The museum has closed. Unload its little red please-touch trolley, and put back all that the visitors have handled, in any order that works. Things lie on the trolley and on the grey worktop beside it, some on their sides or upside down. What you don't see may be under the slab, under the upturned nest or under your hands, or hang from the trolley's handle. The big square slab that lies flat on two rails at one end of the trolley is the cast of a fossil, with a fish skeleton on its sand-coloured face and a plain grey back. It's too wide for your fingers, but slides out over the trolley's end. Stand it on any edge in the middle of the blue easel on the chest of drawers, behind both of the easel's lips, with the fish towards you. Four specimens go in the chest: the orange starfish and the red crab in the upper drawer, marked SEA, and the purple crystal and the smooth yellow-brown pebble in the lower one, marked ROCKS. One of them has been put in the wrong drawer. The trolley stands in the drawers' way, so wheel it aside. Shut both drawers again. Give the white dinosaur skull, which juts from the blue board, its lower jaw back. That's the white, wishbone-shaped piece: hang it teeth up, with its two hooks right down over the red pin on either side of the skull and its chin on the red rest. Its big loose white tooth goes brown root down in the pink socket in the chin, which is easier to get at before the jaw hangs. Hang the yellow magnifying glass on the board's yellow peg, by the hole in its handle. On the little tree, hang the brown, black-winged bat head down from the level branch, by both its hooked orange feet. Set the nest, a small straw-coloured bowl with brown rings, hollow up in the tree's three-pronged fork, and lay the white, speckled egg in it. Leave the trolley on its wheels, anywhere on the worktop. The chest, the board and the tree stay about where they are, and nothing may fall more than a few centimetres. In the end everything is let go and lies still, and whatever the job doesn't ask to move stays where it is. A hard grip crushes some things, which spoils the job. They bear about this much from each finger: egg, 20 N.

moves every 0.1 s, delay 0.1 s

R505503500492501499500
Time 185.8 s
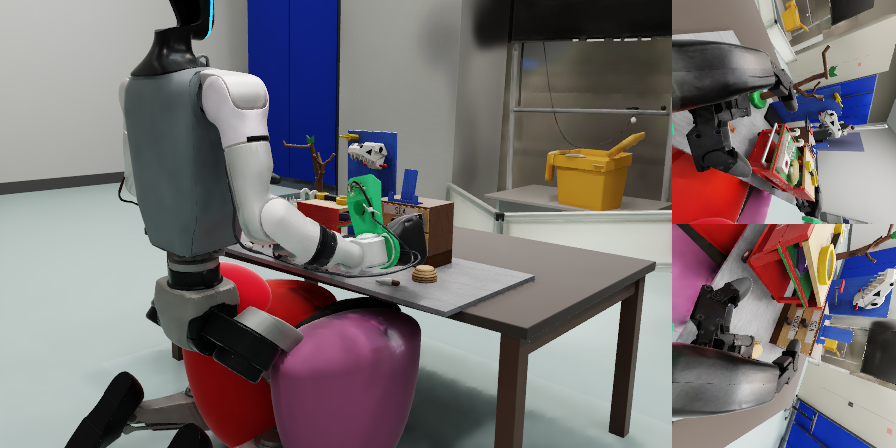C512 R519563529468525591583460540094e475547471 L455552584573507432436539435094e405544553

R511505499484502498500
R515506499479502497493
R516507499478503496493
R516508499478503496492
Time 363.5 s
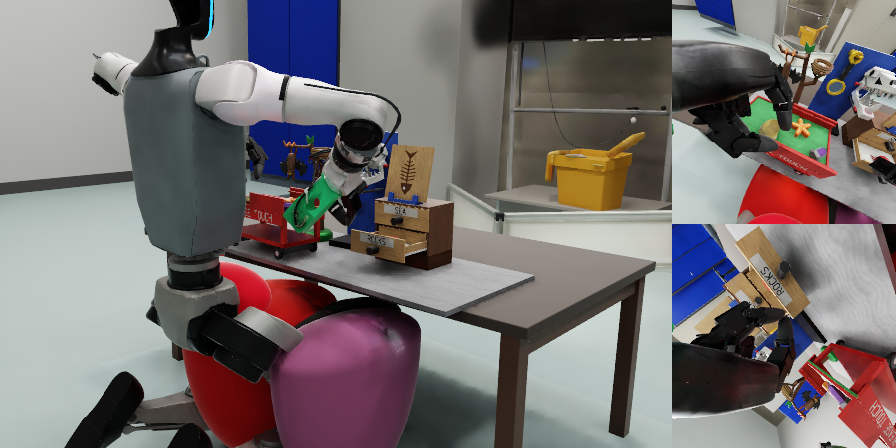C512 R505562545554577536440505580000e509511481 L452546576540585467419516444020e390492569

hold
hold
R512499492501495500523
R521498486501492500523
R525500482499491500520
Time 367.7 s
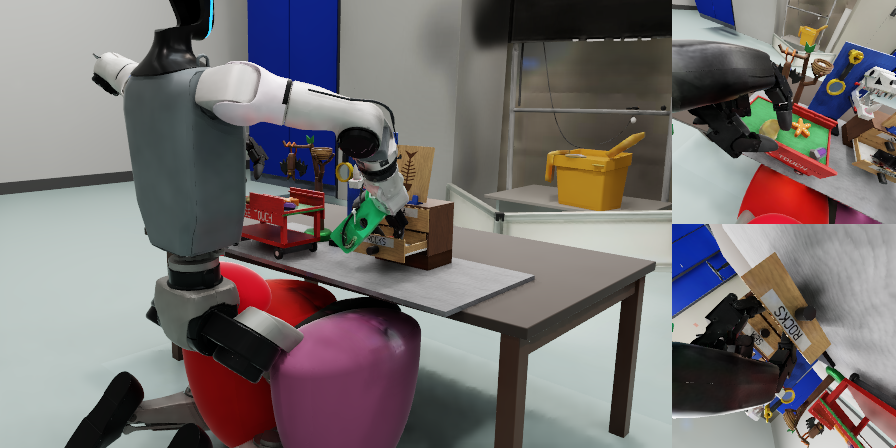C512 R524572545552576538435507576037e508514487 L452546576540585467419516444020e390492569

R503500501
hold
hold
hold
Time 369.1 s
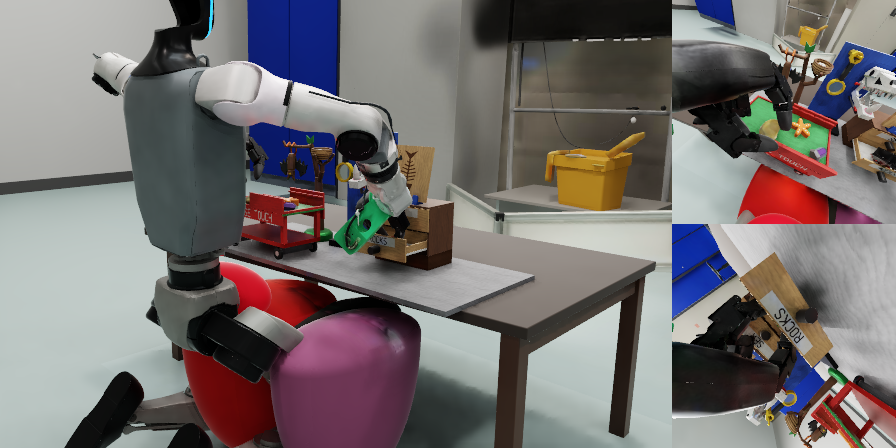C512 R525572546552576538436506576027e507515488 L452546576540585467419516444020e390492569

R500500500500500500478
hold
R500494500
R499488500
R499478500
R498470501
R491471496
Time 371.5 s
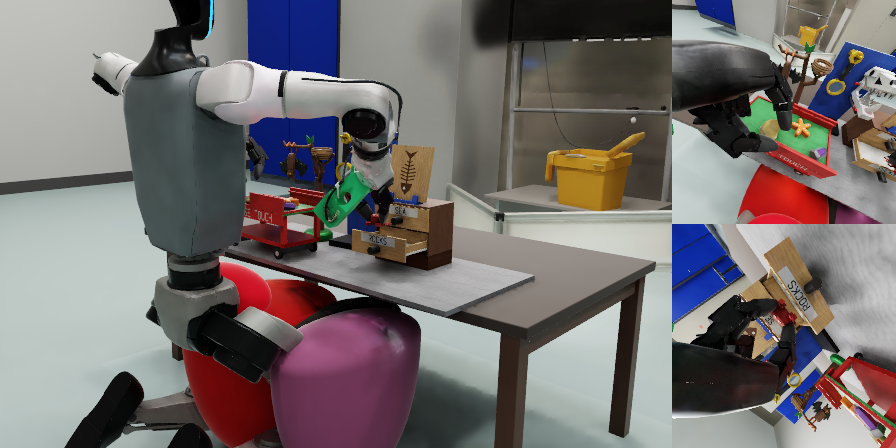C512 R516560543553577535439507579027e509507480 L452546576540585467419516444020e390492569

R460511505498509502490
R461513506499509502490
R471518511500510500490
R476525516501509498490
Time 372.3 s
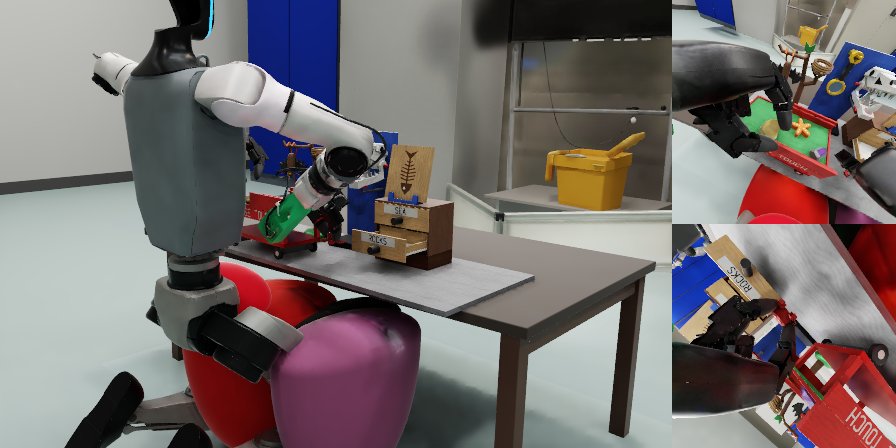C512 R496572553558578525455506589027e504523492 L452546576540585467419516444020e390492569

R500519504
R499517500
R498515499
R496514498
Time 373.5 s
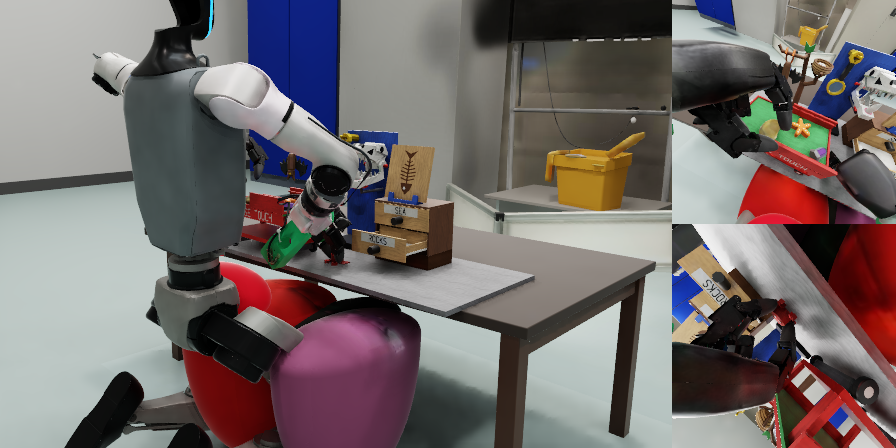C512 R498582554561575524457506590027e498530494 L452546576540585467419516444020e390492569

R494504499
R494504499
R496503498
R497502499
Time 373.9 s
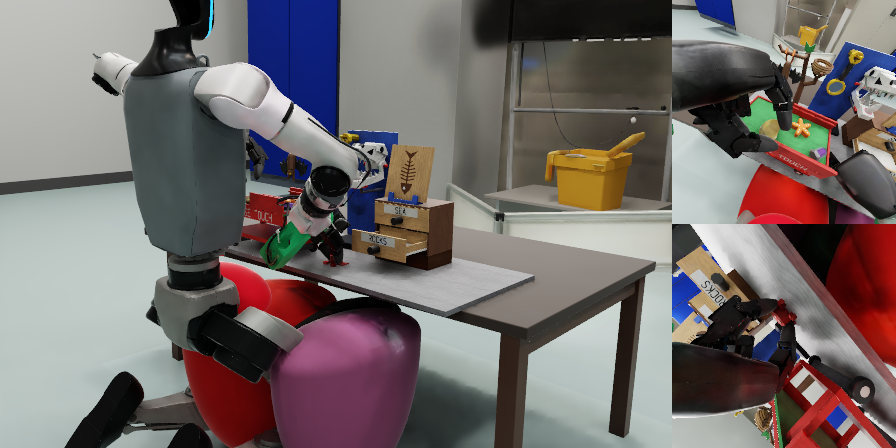C512 R497583554561576524457506590027e498531494 L452546576540585467419516444020e390492569

R498501499
hold
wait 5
R500500500499500500515
R500499500499500500515
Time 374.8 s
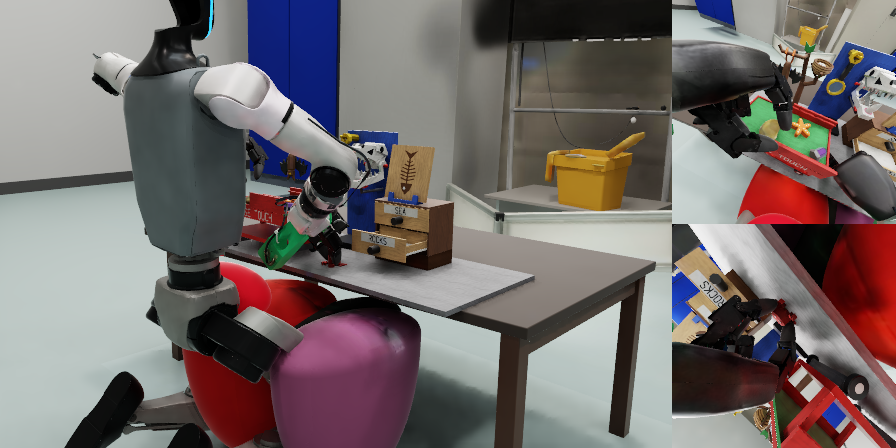C512 R496583554560576524456506590027e498531494 L452546576540585467419516444020e390492569

R500499500499500500512
R500499500500500500507
R499488499500500500506
R498477498500500500505
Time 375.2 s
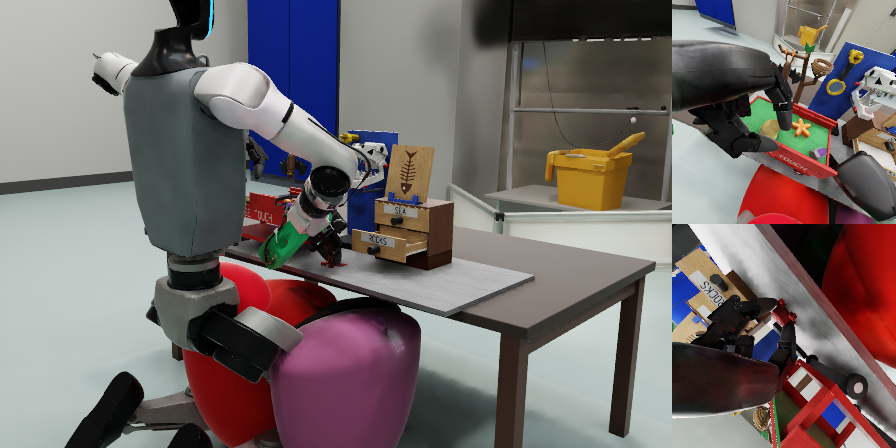C512 R496583554560577523457506590029e498530494 L452546576540585467419516444020e390492569

R496469498501500499505
R493468499502499500505
R494478500501499500505
R496489501501499500505
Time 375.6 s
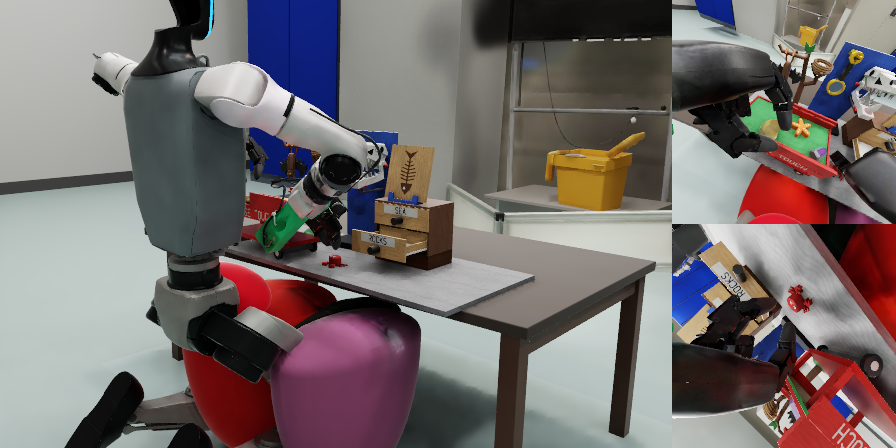C512 R496574553560577523457507590030e502525493 L452546576540585467419516444020e390492569

R498496502501499500505
R500497502502500499505
R500497502501500499505
R500497502501500499505
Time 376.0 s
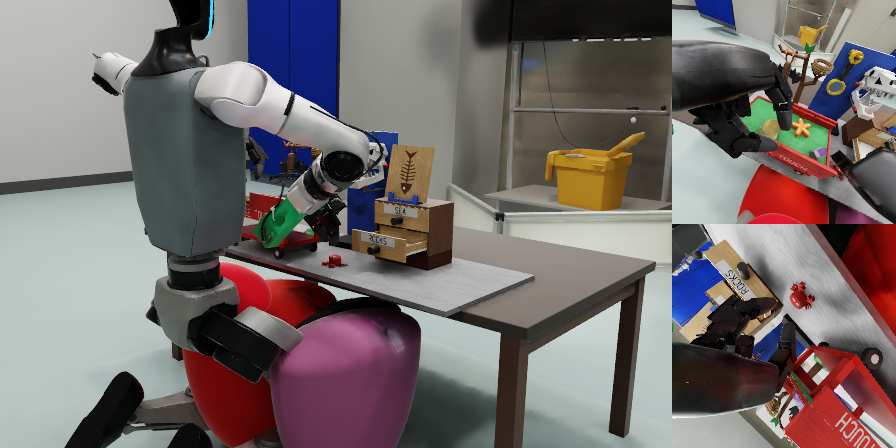C512 R495573552560577523457507590030e503524493 L452546576540585467419516444020e390492569

R499498502501500500505
R499498502501499500505
R499499502
hold
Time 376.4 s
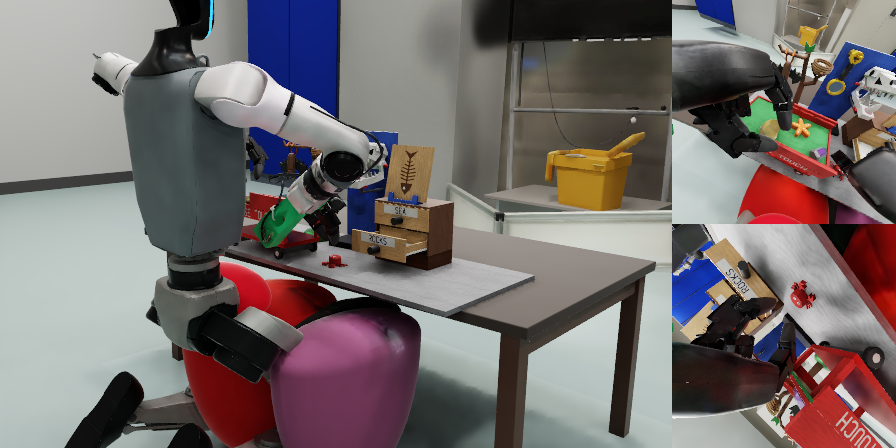C512 R495573553560576523456507590030e503524493 L452546576540585467419516444020e390492569

hold
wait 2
R499484500497503505500 L500500501505505501506
R497470500494506509500 L499501502510510501506
R493470499494506511500 L499501502511510501505
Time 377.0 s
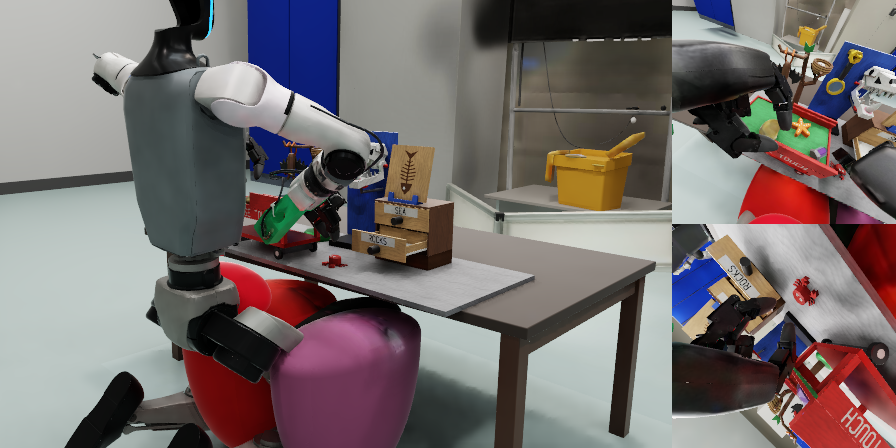C512 R495569553559577522458507590030e503522493 L452546576539586468417517446021e390492569

R489473502492507514500 L499501502512512501508
R487473506491509517500 L499502501514514502508
R483471512491510520496 L499503501516516502510
R480474514491510521500 L498503502517517502509
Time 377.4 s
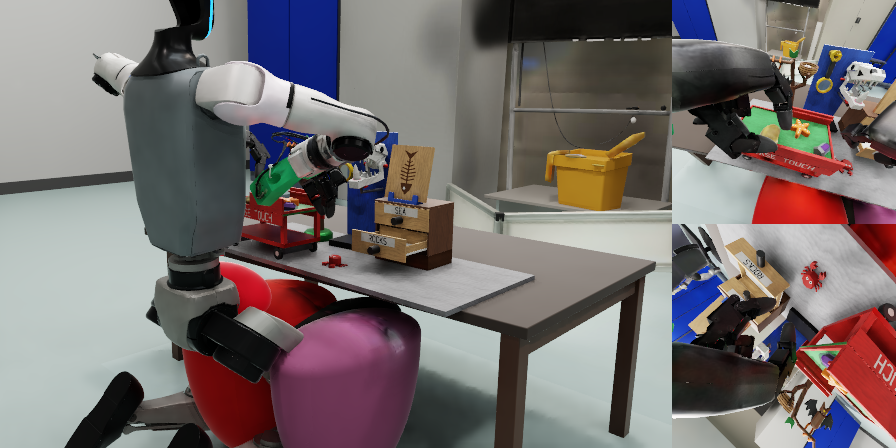C512 R492558555548587510465509593030e505516496 L452546577534591476410523462023e390492570

R479479516492509521500 L498503502517517502511
R479482518493509521500 L498504502517517502509
R477488519494508522500 L498504502517517502511
R478491519495508522500 L498503502517516502510
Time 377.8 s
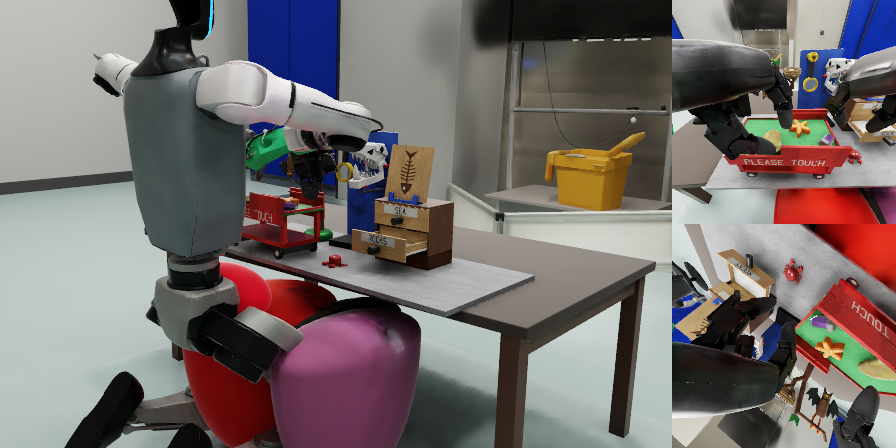C512 R484551561526596498471510595030e503514503 L451547578529595488405527486029e390492570

R486495513497506515500 L498502502512511502508
R487499509498504512500 L499502501509508501509
R487503506498503511500 L500501501508507500509
R485505506498503511500 L500501501508507500508
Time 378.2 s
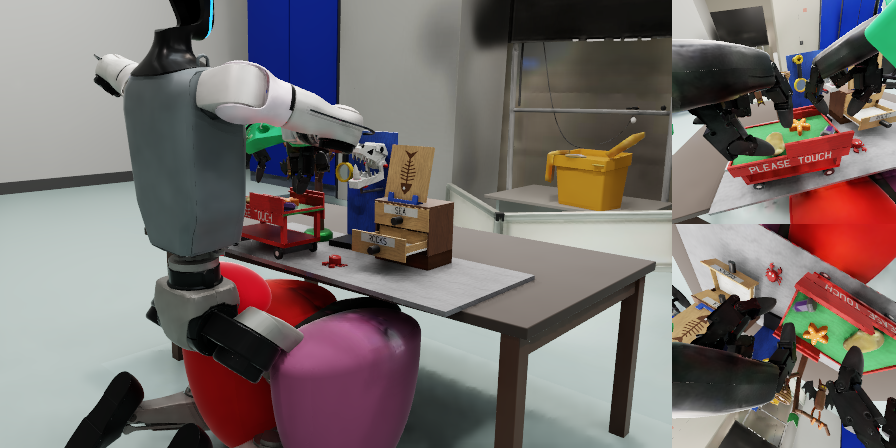C512 R478550566509599494475508597030e500515507 L450548579526597498403526502033e390492570

R488504506498503509500 L500501501507507501506
R490503505498502507500 L500500501505506500505
R493502503499502506500 L500500501504504500505
R496502501499501504500 L500500502508507500508
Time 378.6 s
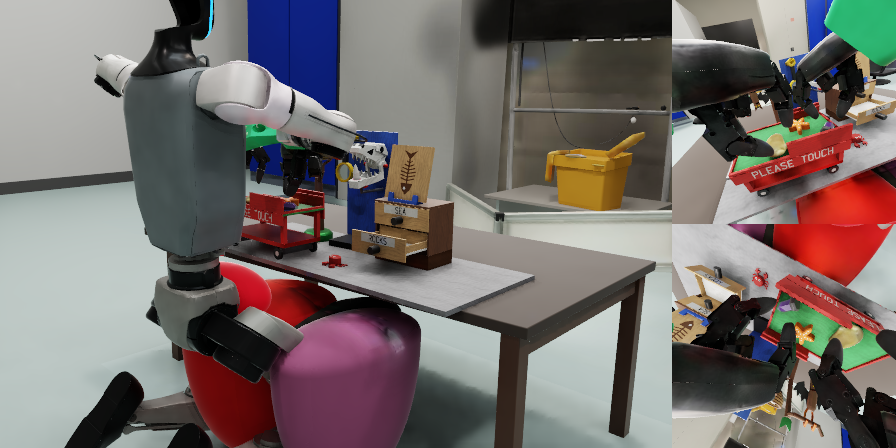C512 R474551568500600492476508597030e497517510 L450549579526597503404525511035e390493570

L500501503513512501508
L499501503517515501510
L499501503517516502509
L499501503517516501510
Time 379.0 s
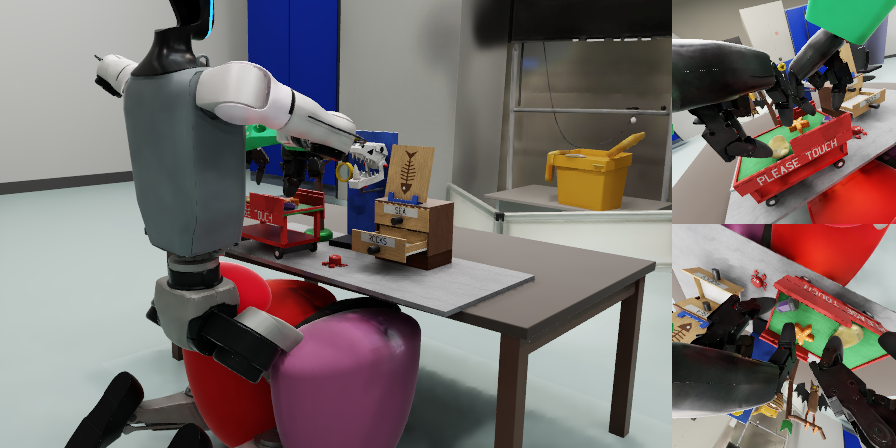C512 R474552568499600492477508597030e497518510 L449549580525596514406521527039e391493570

L500501504517517501509
L500501504518517501511
L500501503518517501509
L500501503518516501511
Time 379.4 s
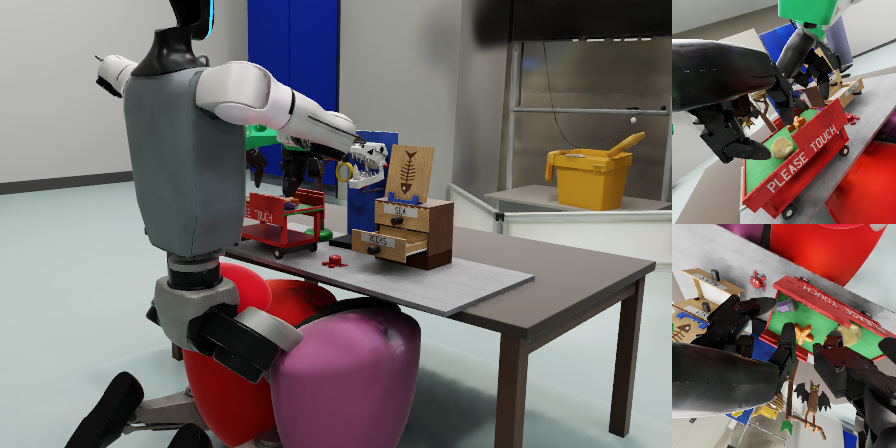C512 R474551568498600491478508597030e497518510 L449550581528592527413512549045e391493571

L500500503518516501509
L501499503512511500508
L501499502506506500506
L501499502502501499506
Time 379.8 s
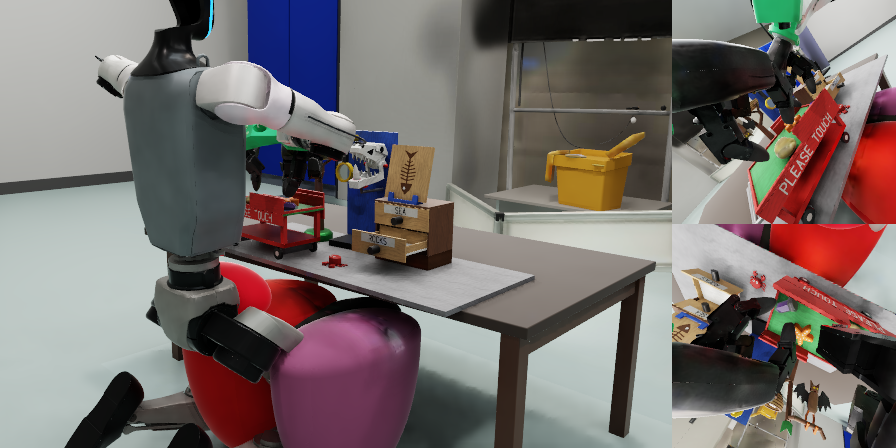C512 R474552568498600491478508597030e497518510 L448551582532587537422501563050e391493571

L501499501501500499505
L502498501501500499505
L501499501500500500505
L501499501500500500505
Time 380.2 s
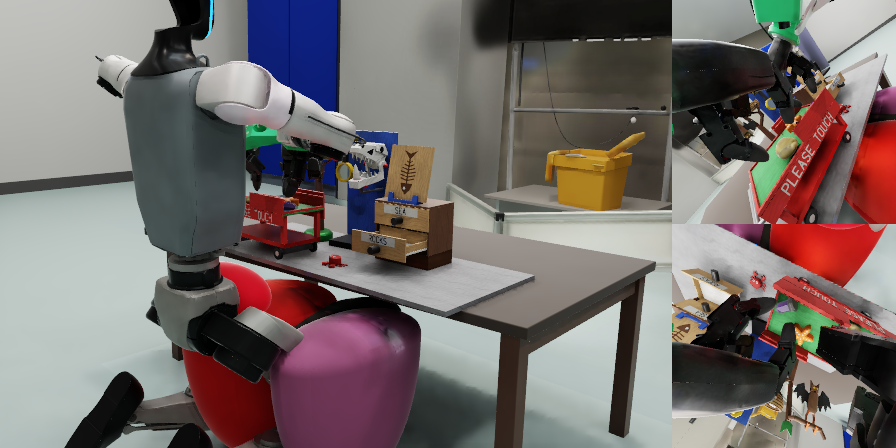C512 R474552568498600491478508597030e497518510 L448551583532587538423501563050e391493571

L501499500500500500505
hold
hold
R500505500500500500494
R500510500500499500494
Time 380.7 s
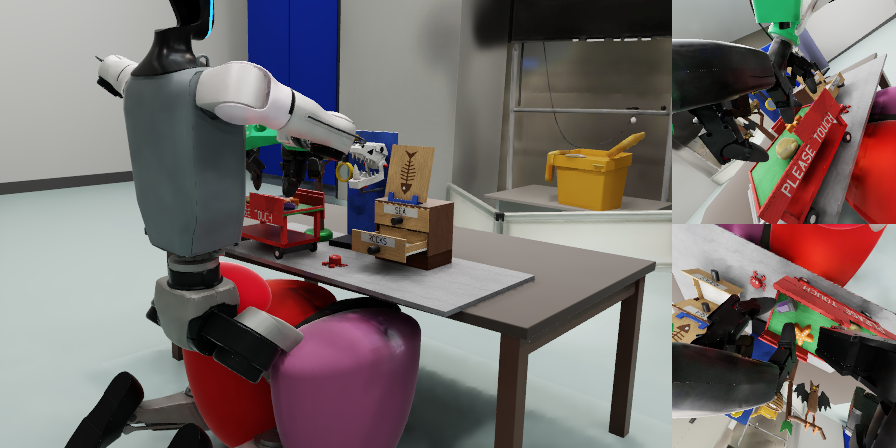C512 R474552568497600491478508597030e497518510 L448551583532587538423501564051e391493571

R500512499
R500511499
R500510499
R500510499
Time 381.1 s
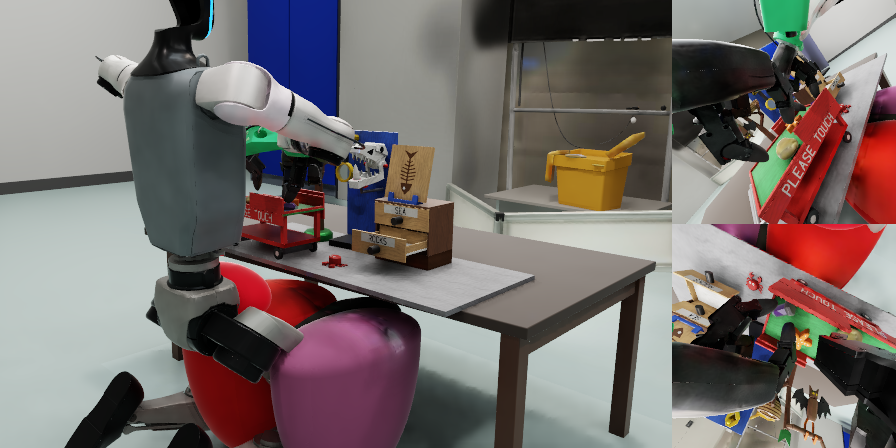C512 R473555568496600491477508597027e497520509 L448551583532587538423501564051e391493571

R500510499
R500509499
R500506499
R501504499
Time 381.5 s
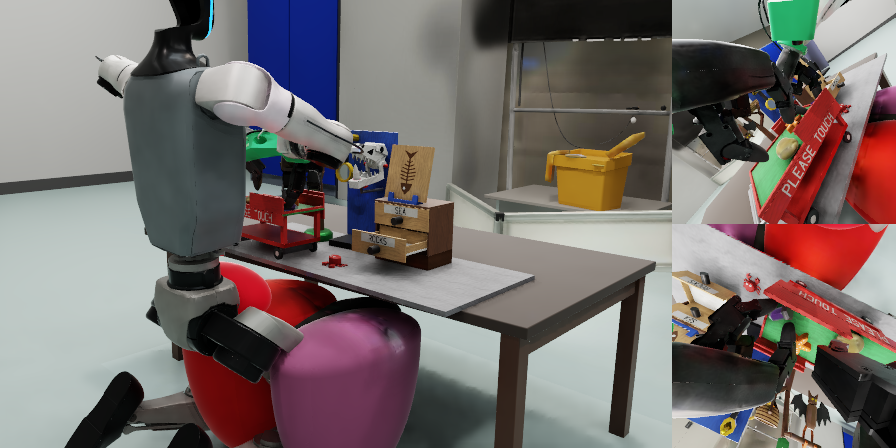C512 R473558568496600491477508597027e496521509 L448551583532587538423501564051e391493571

R501502499
hold
hold
hold
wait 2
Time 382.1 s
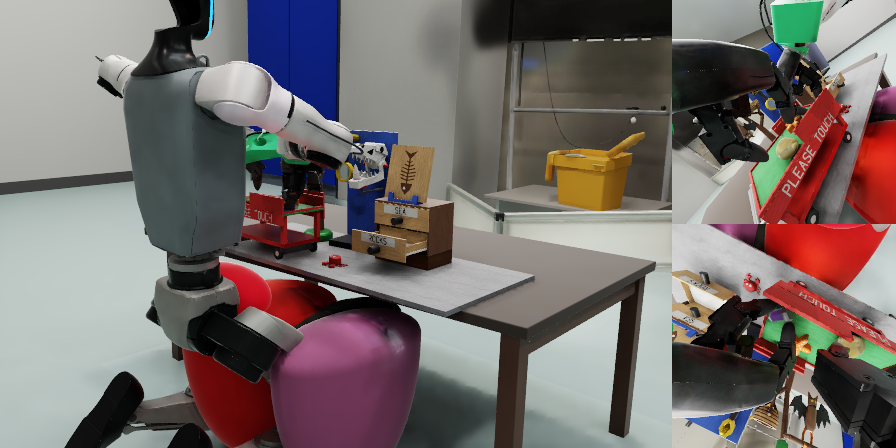C512 R473558568497600491477508597027e496521509 L448551583532587538423501564051e391493571

hold
hold
R500501500500500500495
R501502500500500500495
hold
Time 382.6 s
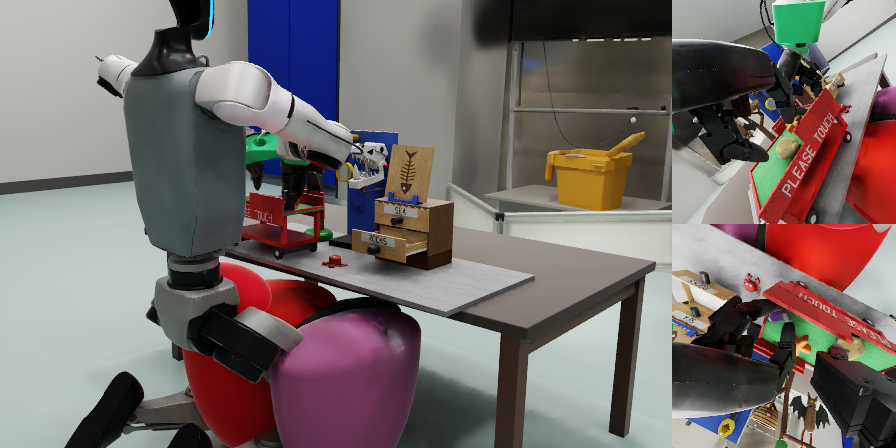C512 R473558568497600491477508597025e496521509 L448551583532587538423501564051e391493571

R501500500
R501500500500500500480
R501501500500500500480
R501500500500500500487
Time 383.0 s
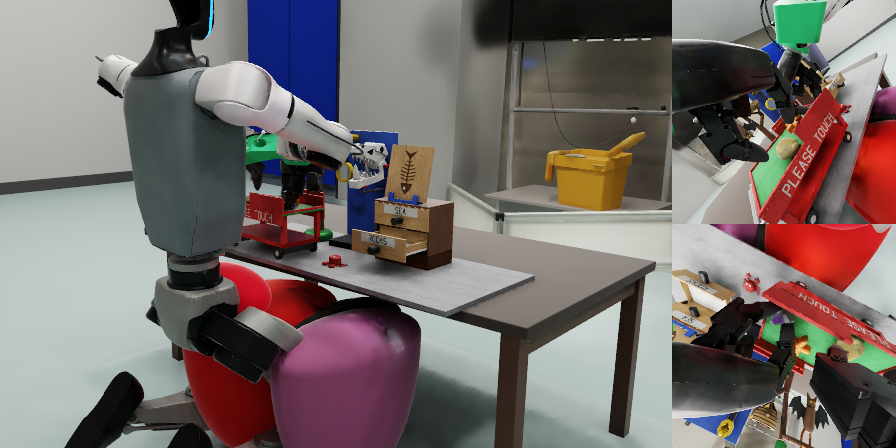C512 R473559568497600491476508597018e496522509 L448551583532587538423501564051e391493571

R501500500500500500487
R501500500500500500487
hold
R501496500
R501491501
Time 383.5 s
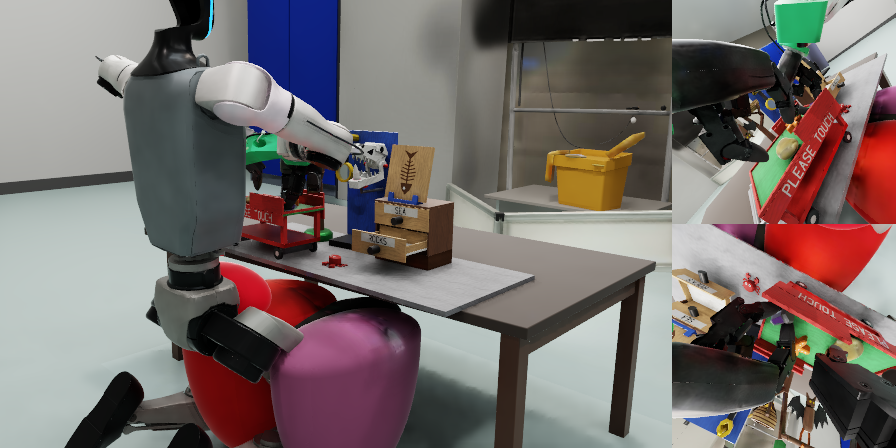C512 R473559568497600492476508597017e496521509 L448551583532587538423501564051e391493571

R502482501
R501474503
R499479502
R498489501
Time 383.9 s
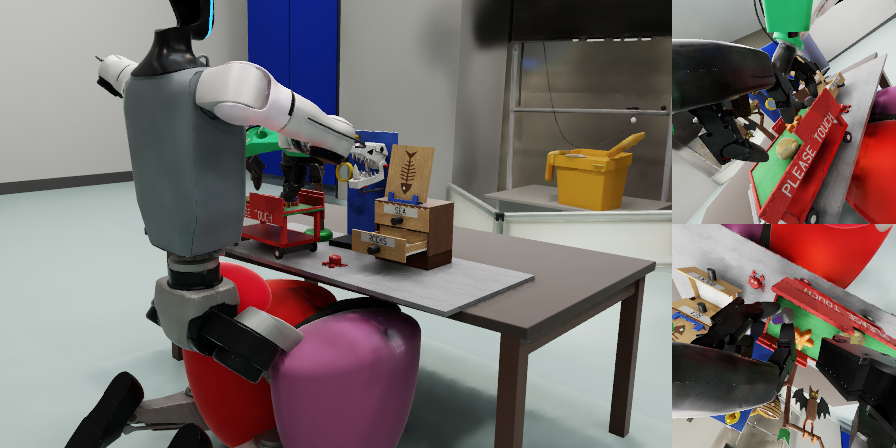C512 R474554568499600491476508597017e497519509 L448551583532587538423501564051e391493571

R498496501
R499496501
R499497501
R499497501
R499497501
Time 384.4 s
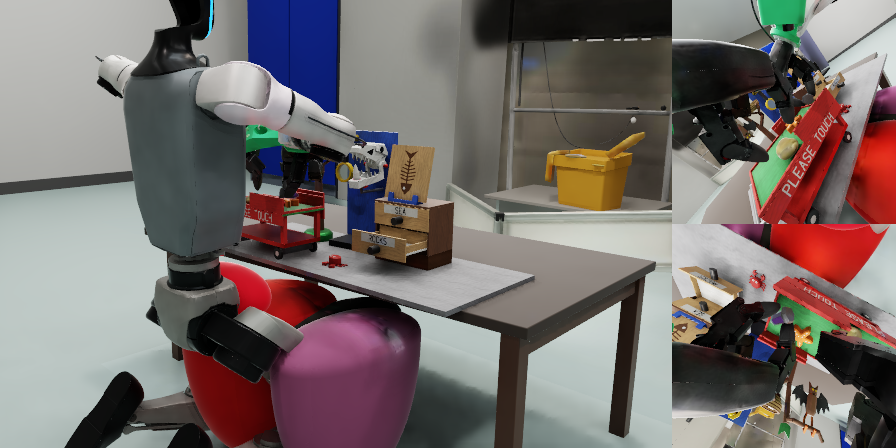C512 R474552568498600491476508597017e497518509 L448551583532587538423501564051e391493571

R500498501
hold
hold
hold
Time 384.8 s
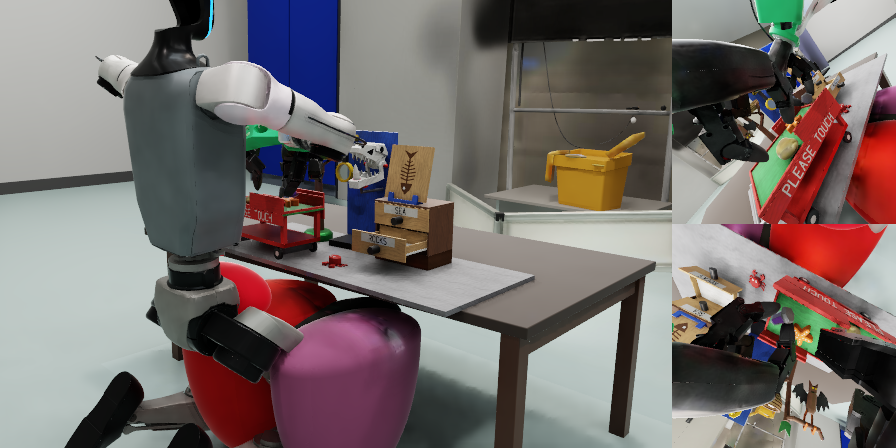C512 R474552568497600491476508597017e498518509 L448551583532587538423501564051e391493571

R513502493501498494490
R527503487502495488490
R528504486502494487490
R526506485502492486490
R530506483502491485490
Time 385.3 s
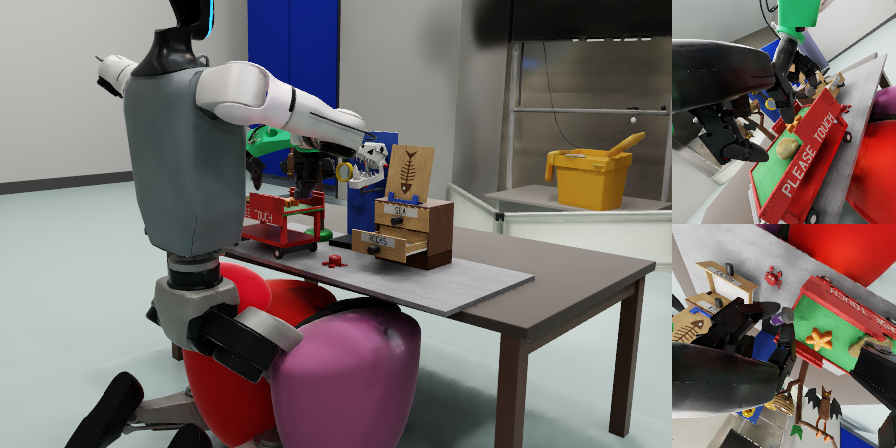C512 R481552565507599493474509596017e501517505 L448551583532587538423501564051e391493571

R528506484502492486490
R526507484502492486490
R528507483502491485490
R528508484501493486490
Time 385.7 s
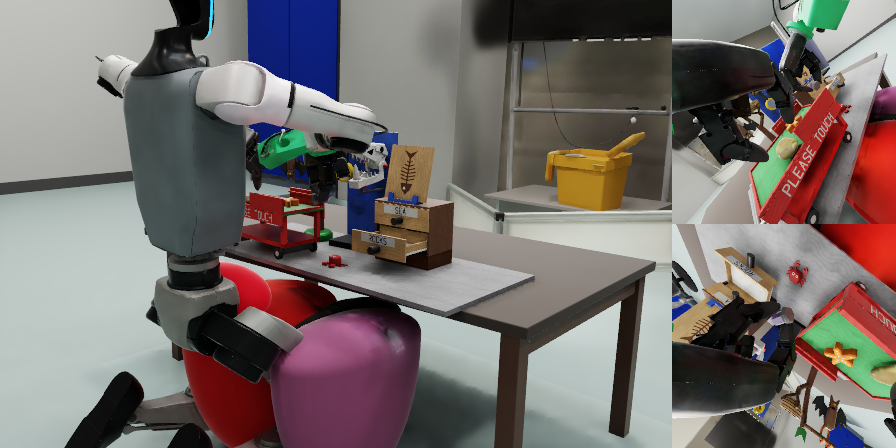C512 R492553559525597498466511594017e505514497 L448551583532587538423501564051e391493571

R525508484501491487490
R529509482501491486490
R529508482501493487490
R528509483501493487490
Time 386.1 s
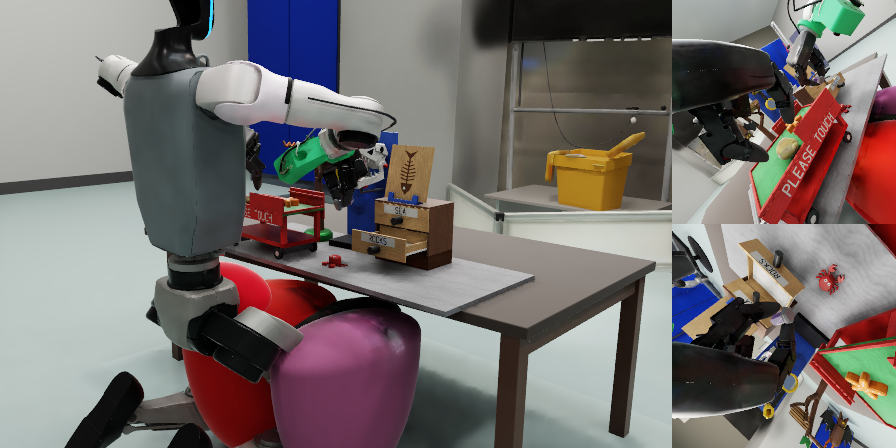C512 R503555554541591503461515591017e508511490 L448551583532587538423501564051e391493571

R531509482501492485490
R529509482500494487490
R530509482500493486490
R532510480500493486490
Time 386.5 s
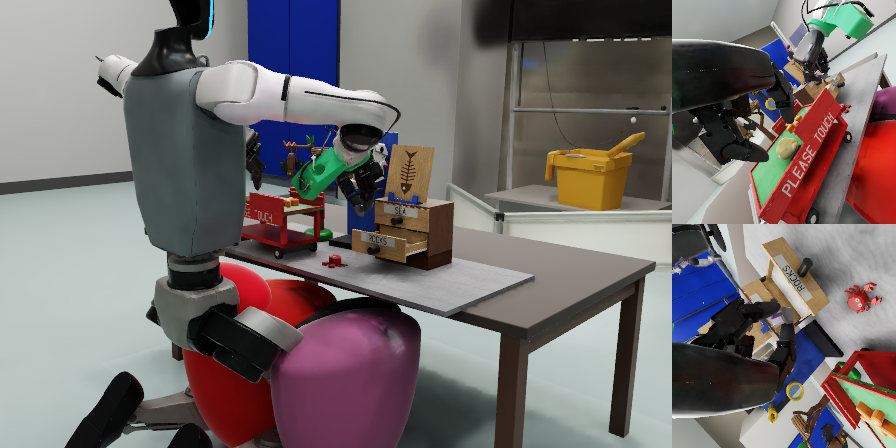C512 R513556549554583510455519587017e509509484 L448551583532587538423501564051e391493571

R531509481500494487490
R527511483500495489490
R522512486500495491490
R522513486499496491490
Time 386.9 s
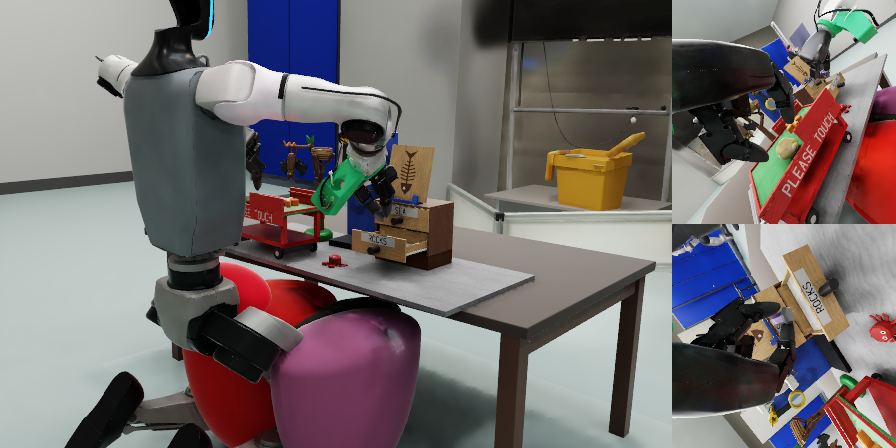C512 R522558544565575517451523584017e509508480 L448551583532587538423501564051e391493571

R519511488499497492490
R513509490499499495490
R509510493
R506512495
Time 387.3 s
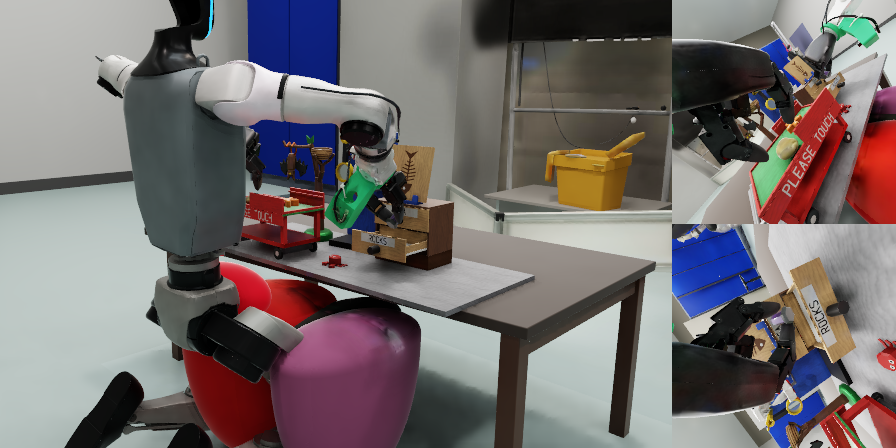C512 R527561542569569520450526582017e509509479 L448551583532587538423501564051e391493571

R505513497
R504513497
R504513497
R504513497
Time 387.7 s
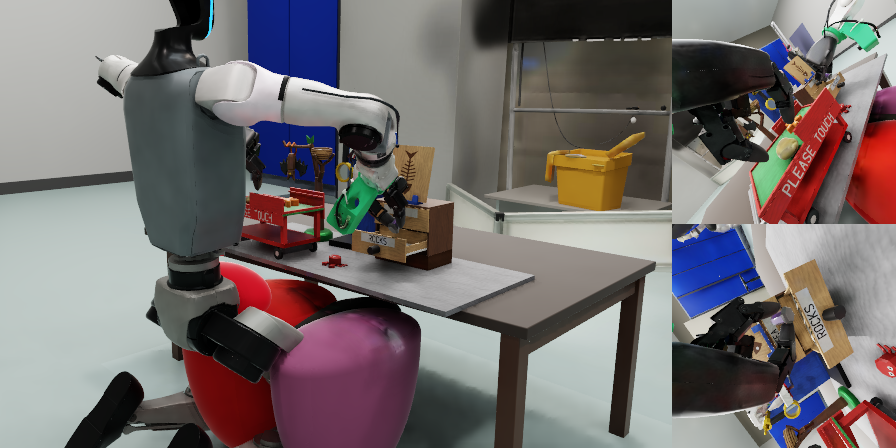C512 R528563542569569520450526583017e509511481 L448551583532587538423501564051e391493571

R504511497
R503508496
R502506495
R501505495
